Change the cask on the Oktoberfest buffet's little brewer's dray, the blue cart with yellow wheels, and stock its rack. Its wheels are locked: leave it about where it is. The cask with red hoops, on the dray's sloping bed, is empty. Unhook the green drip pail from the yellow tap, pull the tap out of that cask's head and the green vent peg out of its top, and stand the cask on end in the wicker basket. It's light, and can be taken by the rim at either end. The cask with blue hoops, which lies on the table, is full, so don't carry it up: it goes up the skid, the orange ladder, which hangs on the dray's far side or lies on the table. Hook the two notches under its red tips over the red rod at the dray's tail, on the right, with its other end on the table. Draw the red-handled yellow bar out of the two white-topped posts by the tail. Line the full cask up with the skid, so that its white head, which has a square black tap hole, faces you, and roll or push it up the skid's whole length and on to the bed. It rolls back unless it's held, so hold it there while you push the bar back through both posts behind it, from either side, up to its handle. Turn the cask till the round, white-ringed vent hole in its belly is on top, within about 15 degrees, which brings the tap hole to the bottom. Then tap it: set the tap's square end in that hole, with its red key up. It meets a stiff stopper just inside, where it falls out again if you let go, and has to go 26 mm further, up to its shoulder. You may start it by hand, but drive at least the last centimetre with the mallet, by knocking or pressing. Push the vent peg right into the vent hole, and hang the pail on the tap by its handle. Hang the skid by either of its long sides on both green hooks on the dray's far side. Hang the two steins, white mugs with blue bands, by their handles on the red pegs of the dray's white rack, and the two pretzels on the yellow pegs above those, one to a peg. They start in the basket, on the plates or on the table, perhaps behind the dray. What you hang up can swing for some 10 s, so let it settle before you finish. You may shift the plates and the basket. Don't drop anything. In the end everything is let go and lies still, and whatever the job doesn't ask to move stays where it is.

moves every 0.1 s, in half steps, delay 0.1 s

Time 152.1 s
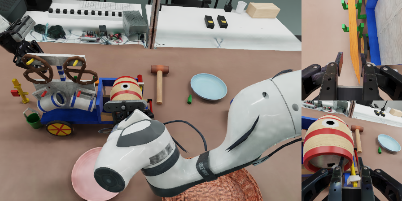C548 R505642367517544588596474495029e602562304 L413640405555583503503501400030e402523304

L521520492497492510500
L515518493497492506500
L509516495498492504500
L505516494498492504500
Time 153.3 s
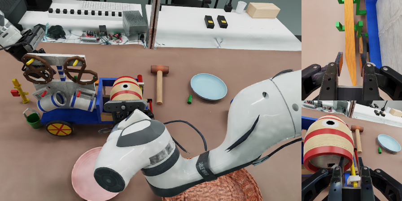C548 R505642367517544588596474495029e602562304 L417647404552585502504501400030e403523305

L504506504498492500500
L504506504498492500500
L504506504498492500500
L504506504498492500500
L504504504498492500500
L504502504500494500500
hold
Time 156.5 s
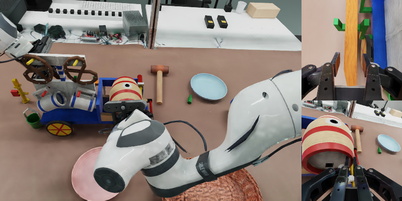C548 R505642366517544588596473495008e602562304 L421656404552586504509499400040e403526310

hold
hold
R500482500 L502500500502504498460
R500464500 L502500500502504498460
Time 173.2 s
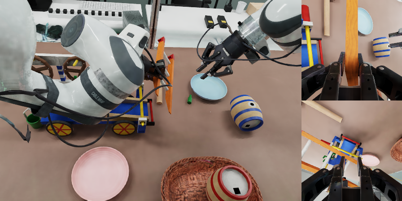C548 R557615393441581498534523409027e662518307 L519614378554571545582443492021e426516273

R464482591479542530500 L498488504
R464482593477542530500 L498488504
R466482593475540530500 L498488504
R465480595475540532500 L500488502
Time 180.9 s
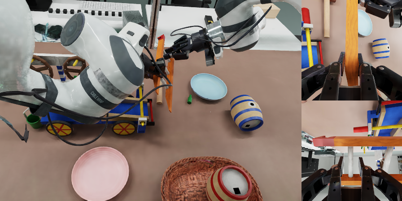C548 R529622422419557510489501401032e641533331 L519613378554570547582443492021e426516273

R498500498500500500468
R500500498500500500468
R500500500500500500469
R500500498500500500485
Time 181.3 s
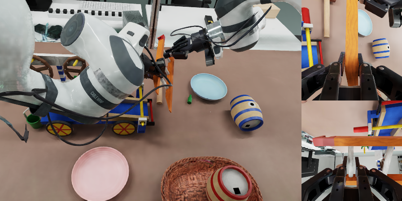C548 R529622422419557510488502401011e641533331 L519613378554570546582443492021e426516273

R498500496500500500489
R498500496500500500489
R498500496500500500489
R498500496
R498500496
R498500496
R498500496
R498500496
R498500496
R498500496
R498500496
R498500496
R498500496
R498500496
R498500496
R498500496
R498500496
R498500496
R498500496
R498500496
R498500496
R498500496
R498500496 L500498502500498498519
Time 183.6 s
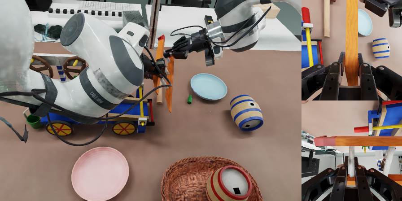C548 R529622422419557511488502401011e641533331 L519613378554570547582443492021e426516273

R498500496 L500498502500498498519
R498500496 L500498502500498498519
L502500498498500498511
R511498509 L505504492
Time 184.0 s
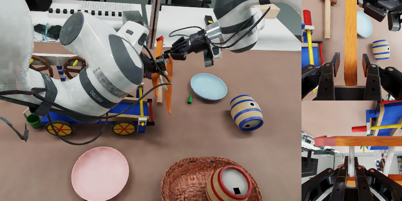C548 R527622419419557509490502401011e641533330 L518612379553570548582443492040e426516273

R517498518 L507506491
R517496518 L507506491
R515496515 L507506491
R513496513 L507506491
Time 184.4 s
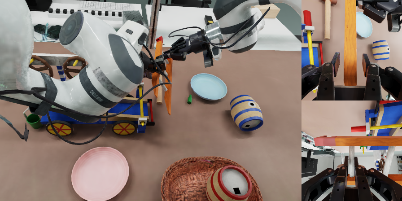C548 R527622420419557510489502401011e641533330 L518612379553570548582443493040e426516273

R513496513 L507506491
R513496513 L507506491
R513496513 L507504491
R509496509 L507504493
R506496505 L494486481
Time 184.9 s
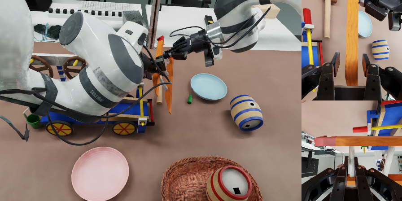C548 R528622422419557511488502401011e641533331 L518612379554570547581442494040e426516272

R500496500 L481470470
L464452459
L444442449502502504500
L434444448501500506500
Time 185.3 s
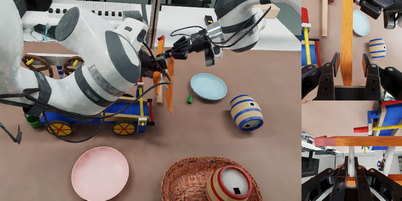C548 R529622422419557511488502401011e641533331 L518607376556569546580440492040e424516264

L434450450501500506500
L447472463501498506500
L460492476501498506500
L473508490499498508500
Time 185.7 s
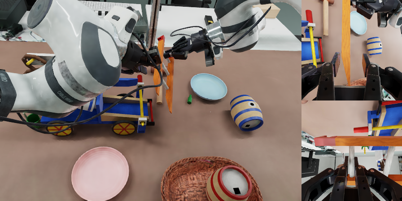C548 R529622422419557511488502401011e641533331 L512598370556568547580441491040e421518250

L482516496497500508500
L488516499497500506500
L488512501
L490512499
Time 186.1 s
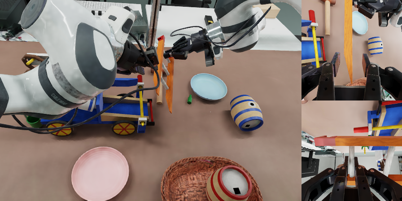C548 R529622422419557511488502401011e641533331 L511599370555569547580441491040e420518248

L490512499
L490512499
L490512499
L490512499
L490510501
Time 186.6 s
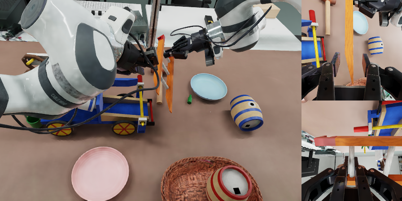C548 R528622422419557511488502401011e641533330 L510600369555569547581442491040e420518248

L492506501
L496502502
hold
hold
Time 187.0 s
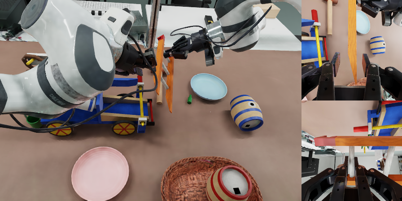C548 R528622422419557511488502401011e641533330 L510600370554570547581443492040e420518248

hold
R503506492504494496490
R503512486511490491490
R504518478521482486490
R505524470528476482490
R509530467534472479490
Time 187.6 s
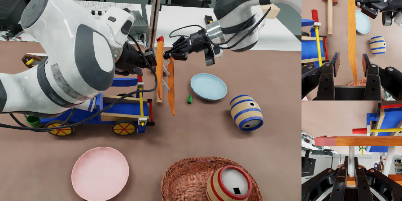C548 R528623419421561508496509400011e641533330 L510600370554570546582443492040e420518248

R513534465536470477490
R517534463538470475490
R519532464538468475490
R521530464536468477490
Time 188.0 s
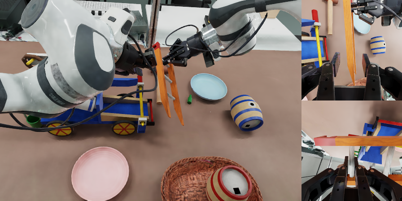C548 R527628414427568506514524404011e640532329 L510600370554570546582443492040e420518248

R523530464536466477490
R523530466536464477490
R523530466534464477490
R521530466534462477490
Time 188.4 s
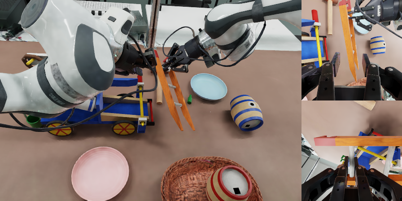C548 R528632409434575505534536413011e639532327 L510600370554570546582443492040e420518248

R521530466532462479490
R521528466532460479490
R521528466532460479490
R521528466530458479490
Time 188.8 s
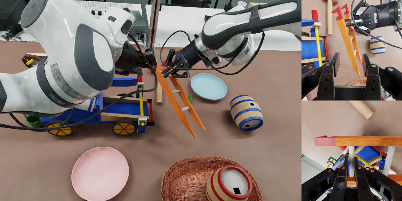C548 R529636404442581503555542427011e638531325 L510600370554570547582443492040e420518248

R519526464530458481490
R519526464528456480490 L506512521492502503500
R519526464526456480490 L512522543483504507500
R519524468524458482490 L512534571477506508500
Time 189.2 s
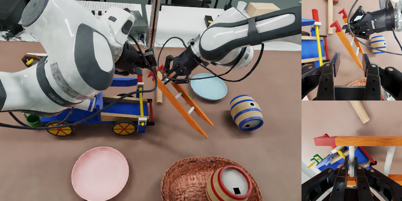C548 R530641398451587503574543449011e637531323 L509602371552574543584445493040e422518251

R519520470520462484490 L516540592473506508500
R518518474515464485490 L521546602471508507500
R518518474513464487490 L515552604473508506500
R516518475513464487490 L509554603475508506500
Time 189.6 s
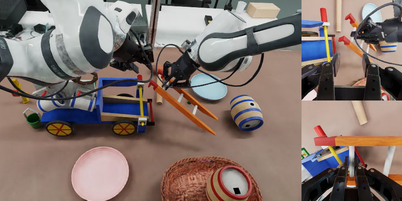C548 R531643395456590502583541463011e636531322 L506607381546582534587452497040e425517261

R516518475513466487490 L501554599477508506500
R514514481511474489490 L510540573484506503500
R512516481509474491490 L510538571486506503500
R512518479509470489490 L506540573488506505500
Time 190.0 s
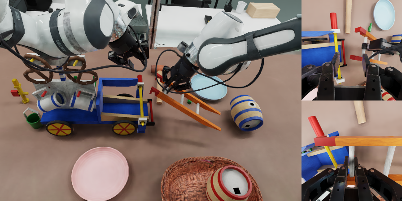C548 R531645392461592501589538476011e636531322 L502615392541588525591458500040e425516278

R512520479511466487490 L497544580487504509500
R509516485509474491490 L504534567490504503500
R507518485509474491490 L508540573491504505500
R508522483509470491490 L505548579493504509500
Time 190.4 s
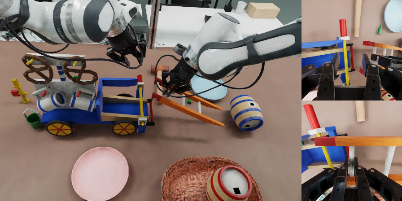C548 R532646388466594500594533490011e635531321 L498621401532592521594467500040e422518291

R510528481509466489490 L502554589493502515500
R507526485507474491490 L512544573493502507500
R501546490507478493490 L522554574495500510500
R495564493505482494490 L526562573497500516500
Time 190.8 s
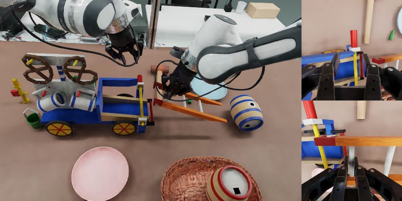C548 R533648386470595499595530500011e634532321 L494625410524595520597475502040e421522301

R492580495505482494490 L528568573498498520500
R490570499504486496490 L533556559497500514500
R486560505506490499490 L538558550499500512500
R481548508506492501490 L538558542501498512500
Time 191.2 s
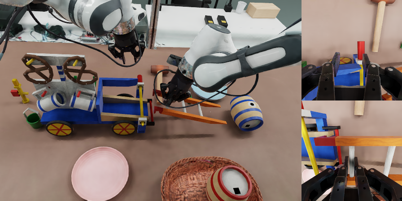C548 R534657384474596497596526504011e632534322 L494631417513597521599486504040e422526310

R479540510506492503490 L537558535501498512500
R479534510504492502490 L540554528501498512500
R479532510504492502490 L538550523499500510500
R481524510504494504490 L536546521499500508500
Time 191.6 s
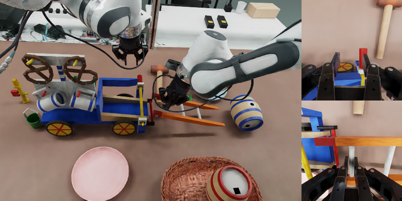C548 R533661384474597498596526505011e630536323 L496636420503597523600495507040e426530315

R481518510504494504490 L534544521499502506500
R483514511504494504490 L532544519499502506500
R483512511504494504490 L533546517499502506500
R483512511504494504490 L533546515499500506500
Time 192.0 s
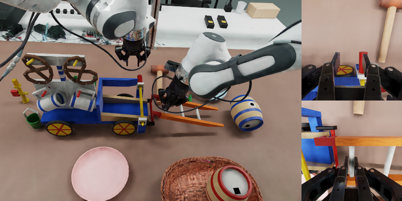C548 R533662384474597498596526505011e629537324 L496638422499597524600498508040e428532317

R483512509504494504490 L533542513
R485512509504494502490 L531538511
R485512509504494502490 L529534509
R485512509502494502490 L525530508
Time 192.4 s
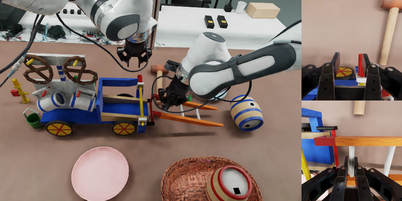C548 R533662384474596498596526505011e629537324 L497640423497597525600500510040e429533319

R485512509502494502490 L526530506
R485514509502494502490 L524528506
R485514509502494502490 L520524504
R485514509502494502490 L518520506
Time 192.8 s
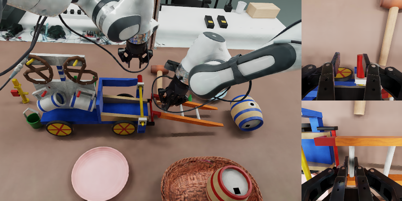C548 R533662384474596498596526505011e629537324 L498641423497597524600500510040e430534319

R485514509502494502490 L518518504
R485514509502494502490 L518518504
R487512507 L518518504
R490510505 L516520503
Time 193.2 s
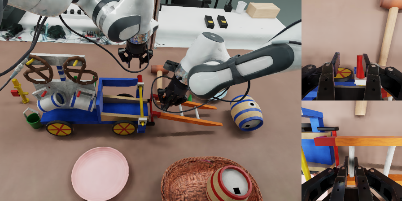C548 R532663385474596498596526508011e628538324 L498641423497597524600500510040e430534320

R494504503 L516520503
R496500502 L516520503
L516520501
L518520502
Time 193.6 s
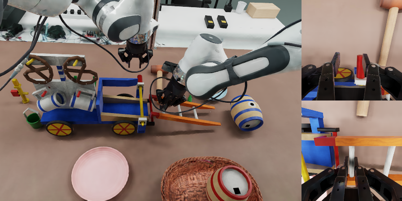C548 R531664385474596498596526508011e628539325 L498641423497597524600500510040e430534320

L516518503
L514514503
L512512505
L510510503
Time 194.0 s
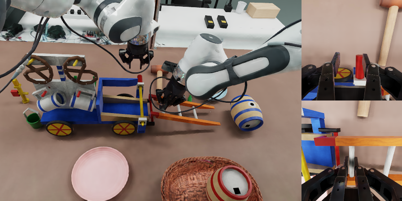C548 R531664385473596499596527509011e628539325 L499642423497597524600500509040e430535320

L510510503
L510510503
L510510503
L510512503
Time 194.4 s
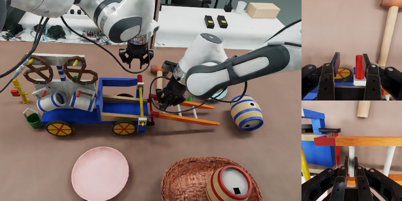C548 R531664385473596498596527508011e628539325 L499642423497597524600500509040e431535320

L510510501
L508508501
L506506503
L506504503
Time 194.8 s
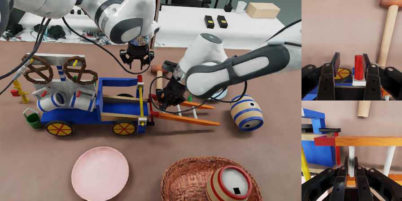C548 R531664385473596498596527508011e628539325 L500643423497597524600500509040e431535321

L504502502
L504504502
L504504502
R502508500 L504504500
R502516500 L504504500
R500522500 L506504501
R498526502 L504504500
R496526502 L504504500
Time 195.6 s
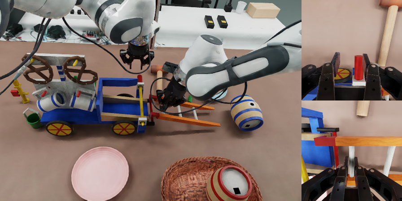C548 R531665385473596498596527508011e627539325 L500643423497597524600500509040e431535321

R496526504 L504504502
R494524503 L504504502
R493524505 L504504500
R491522505 L504504500
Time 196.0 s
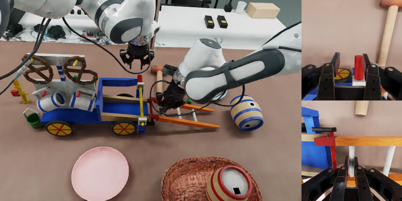C548 R531669385473596498596527508011e626540326 L500643423497597524600500509040e431535321

R491522505 L504504500
R490522505 L504504500
R490522505 L504504500
R491520505 L504502500
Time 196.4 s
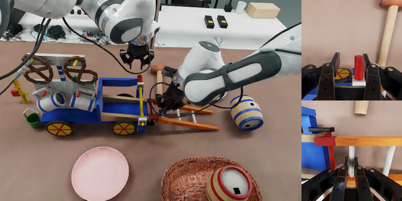C548 R531671384473596499596527508011e626541326 L500643423497597524600500509040e431535321

R493516507 L504502502
R495514508 L504500502
R495512508
R495512508
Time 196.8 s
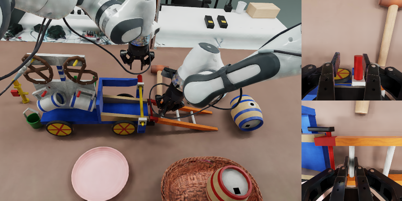C548 R531671384472596499596528508011e625542327 L500643423497597524600500509040e431536321

R495512508
R495512508
R495512508
R495510508
R495506506
R496500504
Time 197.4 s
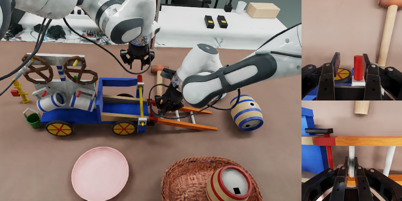C548 R530673385473596499596527508011e625543327 L500643423498597524600500508040e431536321

hold
hold
hold
R500500498500500500517
R502500498500500500517
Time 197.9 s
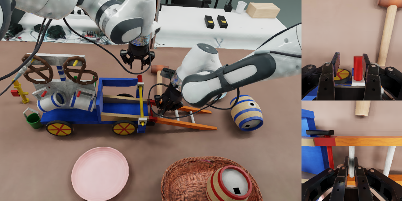C548 R530673386472596499596528508011e624543328 L500643424498597524600500508040e431536321

R502500498500500500517
R502500498500500500509
R508476499
R512454499
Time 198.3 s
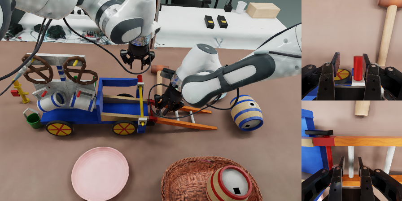C548 R530673386473596498596527508028e625543328 L500643424498597524600500508040e431536321

R532432499498506502500
R555414495496510504500
R559420489494510503500
R582428481491516505500
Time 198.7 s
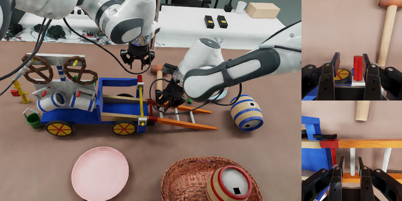C548 R533665389470595499595530504028e629539327 L500643424498597524600500508040e431536321

R597438472487520507500
R611444470487524507500
R595454470490518505500
R597452470489520507500
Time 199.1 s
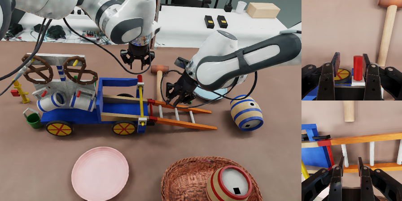C548 R543660389467594496594533494028e636533325 L500643424498597524600500508040e431536321

R597452470489522509500
R607450471487526509500
R591456474491520505500
R595454474491522505500
